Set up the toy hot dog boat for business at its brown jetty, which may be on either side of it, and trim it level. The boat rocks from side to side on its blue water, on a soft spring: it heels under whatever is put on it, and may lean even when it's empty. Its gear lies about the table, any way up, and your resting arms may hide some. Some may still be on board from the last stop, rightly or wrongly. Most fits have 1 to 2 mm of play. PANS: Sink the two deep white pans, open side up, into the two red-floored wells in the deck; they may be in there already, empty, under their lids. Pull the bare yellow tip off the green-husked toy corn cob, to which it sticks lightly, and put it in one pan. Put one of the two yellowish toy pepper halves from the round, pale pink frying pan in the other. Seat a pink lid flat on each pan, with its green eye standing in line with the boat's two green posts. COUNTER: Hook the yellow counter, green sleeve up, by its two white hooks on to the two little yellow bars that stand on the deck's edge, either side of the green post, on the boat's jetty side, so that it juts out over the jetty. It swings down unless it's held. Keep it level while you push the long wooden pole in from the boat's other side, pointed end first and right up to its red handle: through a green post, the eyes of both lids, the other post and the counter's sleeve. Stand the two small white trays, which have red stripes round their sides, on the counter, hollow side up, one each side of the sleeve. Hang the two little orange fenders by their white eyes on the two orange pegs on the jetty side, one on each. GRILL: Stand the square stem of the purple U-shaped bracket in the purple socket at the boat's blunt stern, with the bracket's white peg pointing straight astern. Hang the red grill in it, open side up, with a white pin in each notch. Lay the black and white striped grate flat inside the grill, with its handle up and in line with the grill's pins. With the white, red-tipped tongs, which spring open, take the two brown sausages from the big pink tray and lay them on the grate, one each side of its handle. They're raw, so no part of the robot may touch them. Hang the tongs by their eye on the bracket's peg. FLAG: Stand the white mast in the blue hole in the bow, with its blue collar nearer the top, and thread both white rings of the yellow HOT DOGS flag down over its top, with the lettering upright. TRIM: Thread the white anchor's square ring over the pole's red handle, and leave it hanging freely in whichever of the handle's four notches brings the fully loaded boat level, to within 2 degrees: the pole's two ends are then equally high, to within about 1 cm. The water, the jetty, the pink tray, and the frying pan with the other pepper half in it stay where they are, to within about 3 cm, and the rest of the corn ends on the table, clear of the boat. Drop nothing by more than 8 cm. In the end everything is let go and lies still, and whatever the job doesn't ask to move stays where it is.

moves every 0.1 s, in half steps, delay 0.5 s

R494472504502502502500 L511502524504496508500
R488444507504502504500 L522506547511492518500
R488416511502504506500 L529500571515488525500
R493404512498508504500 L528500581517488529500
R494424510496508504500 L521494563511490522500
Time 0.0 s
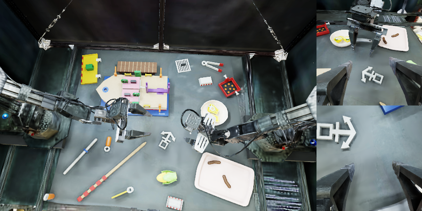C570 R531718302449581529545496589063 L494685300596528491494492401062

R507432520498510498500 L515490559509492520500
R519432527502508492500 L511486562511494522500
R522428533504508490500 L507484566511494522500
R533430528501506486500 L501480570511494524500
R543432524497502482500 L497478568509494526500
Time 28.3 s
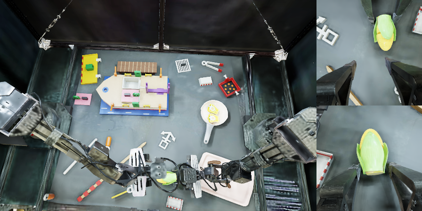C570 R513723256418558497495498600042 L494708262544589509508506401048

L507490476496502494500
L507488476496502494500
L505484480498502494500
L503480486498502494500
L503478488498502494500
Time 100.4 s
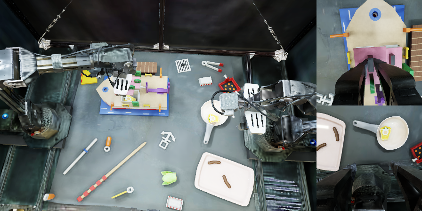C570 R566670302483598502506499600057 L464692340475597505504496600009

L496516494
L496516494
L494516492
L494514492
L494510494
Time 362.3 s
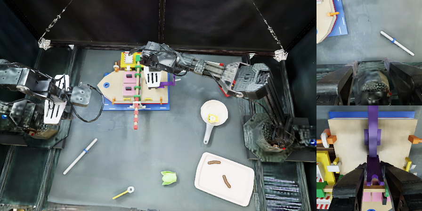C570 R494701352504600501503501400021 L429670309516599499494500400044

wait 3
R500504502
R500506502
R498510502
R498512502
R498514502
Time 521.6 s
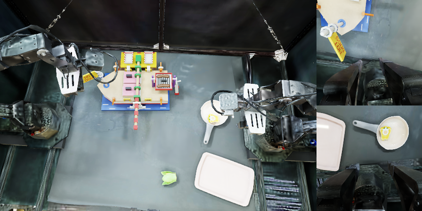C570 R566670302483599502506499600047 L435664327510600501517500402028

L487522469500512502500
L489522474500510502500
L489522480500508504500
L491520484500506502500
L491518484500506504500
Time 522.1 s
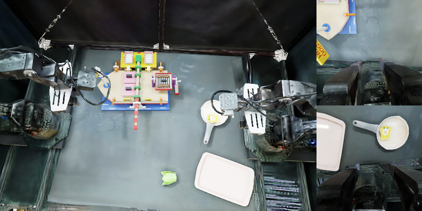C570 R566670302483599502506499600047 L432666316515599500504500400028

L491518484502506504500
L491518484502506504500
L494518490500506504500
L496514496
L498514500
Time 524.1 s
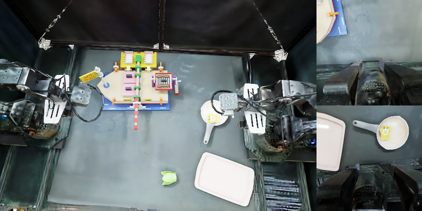C570 R566670302483599502506499600047 L429670309516599499494499400028

hold
hold
hold
hold
hold
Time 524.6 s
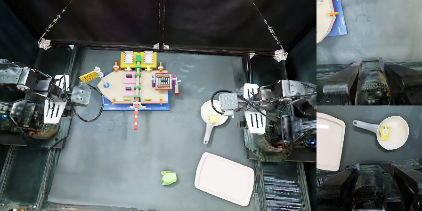C570 R566670302483599502506499600047 L429670309516599499494499400028

done
